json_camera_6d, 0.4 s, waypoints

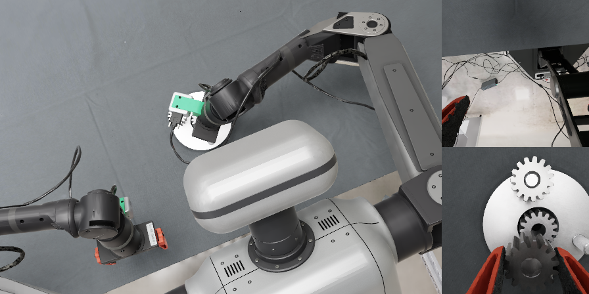R -34 -54 1274, -25 10 96, 28 -94 17, 42. L -159 209 1131, 15 42 90, 95 -30 -2, 97. Camera 1316, 0 -18 -98
{"right": {"position": [-0.034, -0.054, 1.274], "rotation": [-0.926, -0.316, -0.207, 0.283, -0.943, 0.175], "gripper": 0.042}, "left": {"position": [-0.159, 0.209, 1.131], "rotation": [-0.266, -0.856, 0.443, 0.953, -0.304, -0.015], "gripper": 0.097}}

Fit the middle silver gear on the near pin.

{"right": {"position": [-0.028, -0.040, 1.274], "rotation": [-0.924, -0.317, -0.212, 0.284, -0.943, 0.174], "gripper": 0.028}, "left": {"position": [-0.159, 0.209, 1.131], "rotation": [-0.266, -0.856, 0.443, 0.953, -0.304, -0.016], "gripper": 0.097}}
